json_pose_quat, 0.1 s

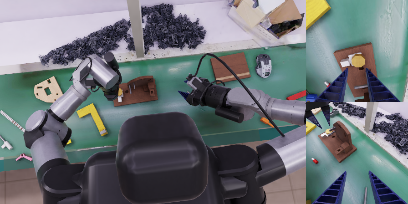R 338 -171 136, 48 61 -63, 78 -62 0, 51. L 370 122 70, 0 -2 -100, 98 -18 0, 40. Camera 82 -11 1159, 20 -2 -98, -11 -99 0
{"right": {"position": [0.338, -0.171, 0.136], "rotation": [0.189, -0.813, -0.391, -0.388], "gripper": 0.051}, "left": {"position": [0.370, 0.122, 0.070], "rotation": [0.006, 0.768, 0.640, -0.006], "gripper": 0.040}}

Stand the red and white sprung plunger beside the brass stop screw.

{"right": {"rotation": [0.189, -0.813, -0.392, -0.388], "gripper": 0.050}, "left": {"position": [0.335, 0.099, 0.075], "rotation": [0.035, 0.724, 0.688, -0.026], "gripper": 0.023}}
